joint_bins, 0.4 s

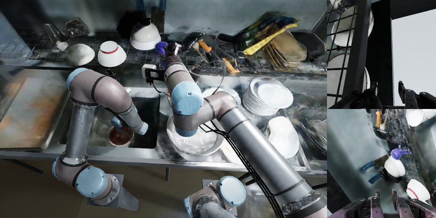R joints 119 -112 114 -166 -103 -55, 413 8 571, 93 26 -26, -35 44 -83, 27. L joints 67 -46 125 -161 63 -65, 564 340 299, 31 36 88, -94 1 33, 45. Camera -131 -24 1002, 55 4 -83, 6 -100 -1

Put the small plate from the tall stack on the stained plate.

128 128 128 128 128 128 77 126 127 132 123 128 130 185
